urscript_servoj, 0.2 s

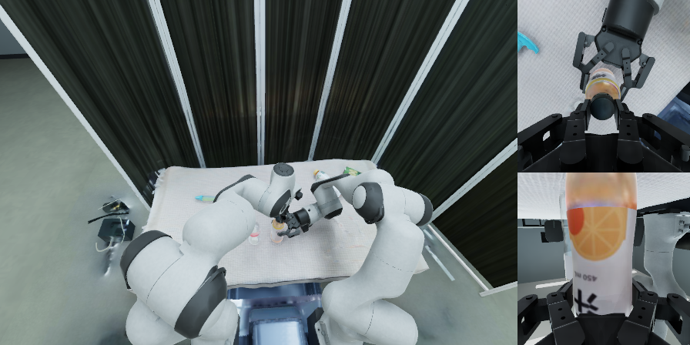R joints -24 38 23 -127 58 93 -23, 373 -13 125, -41 91 0, -91 -41 0, 56. L joints -12 -11 -23 -141 -5 131 -30, 374 -18 224, 1 0 -100, -73 -68 -1, 28. Camera -109 43 1116, 64 3 -77, 2 -100 -2
servoj([-0.4118, 0.6696, 0.4014, -2.2103, 1.0107, 1.6290, -0.4030]) # right
rq_move(87) # right
servoj([-0.2096, -0.1924, -0.4093, -2.4539, -0.0925, 2.2785, -0.5179]) # left
rq_move(170) # left

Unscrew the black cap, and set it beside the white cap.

rq_move(203) # right
servoj([-0.2103, -0.2045, -0.4056, -2.4456, -0.1011, 2.2584, -0.5093]) # left
rq_move(255) # left
